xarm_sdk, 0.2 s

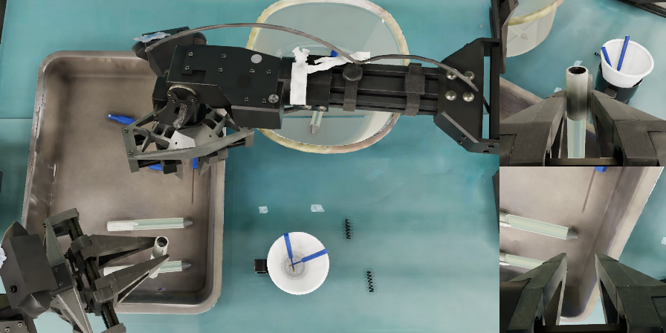R 29 77 115, -18 9 -98, 27 -95 -14, 21. L -89 105 176, 41 -85 -33, -88 -46 11, 17. Camera -157 -4 812, 26 0 -97, 1 -100 0
right.set_servo_cartesian([28.7, 76.6, 115.1, -172.1, 8.3, 17.0])
right.set_gripper_position(267)
left.set_servo_cartesian([-89.1, 105.4, 176.4, 162.2, -69.5, -45.6])
left.set_gripper_position(210)

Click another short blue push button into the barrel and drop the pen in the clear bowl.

right.set_servo_cartesian([53.7, 78.1, 99.3, -174.4, 4.5, 22.6])
right.set_gripper_position(275)
left.set_servo_cartesian([-89.1, 105.4, 176.4, 162.2, -69.4, -45.6])
left.set_gripper_position(0)
